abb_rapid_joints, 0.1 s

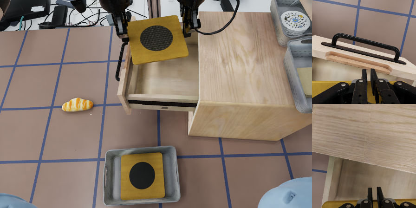R joints 103 -67 58 -81 -91 95, 612 -103 359, -1 -1 -100, -99 -15 1, 10. L joints -104 -114 -58 -98 90 247, 603 80 363, 0 1 -100, 99 15 0, 10. Camera 175 -26 807, 42 4 -91, -2 -100 -5
T_ROB_R: MoveAbsJ [103.1,-66.6,58.1,-81.4,-91.3,95.4], vmax, fine, tool0;
T_ROB_R: g_MoveTo 10.3;
T_ROB_L: MoveAbsJ [-104.1,-113.6,-58.2,-98.1,90.0,247.2], vmax, fine, tool0;
T_ROB_L: g_MoveTo 9.9;

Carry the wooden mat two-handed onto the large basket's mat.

T_ROB_R: MoveAbsJ [103.3,-67.4,58.9,-81.9,-90.8,97.9], vmax, fine, tool0;
T_ROB_R: g_MoveTo 10.5;
T_ROB_L: MoveAbsJ [-104.0,-113.8,-57.8,-97.8,89.6,249.8], vmax, fine, tool0;
T_ROB_L: g_MoveTo 10.3;
